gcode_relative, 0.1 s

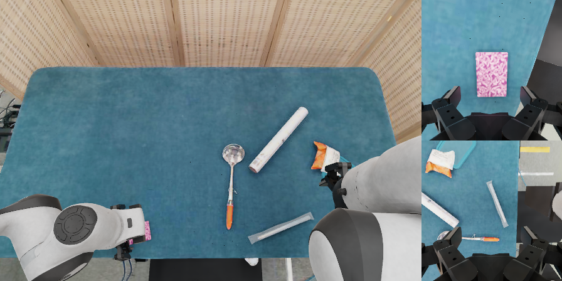R 329 -243 322, 1 -1 -100, -100 -5 -1, 85. L 257 243 61, -1 1 -100, -96 -28 1, 85. Camera 243 -3 873, 37 2 -93, 6 -100 0

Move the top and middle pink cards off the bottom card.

T2 G91 G1 X0.5 Y-2.8 Z-8.5 A-0.3 B-0.2 C0.0 S76.0
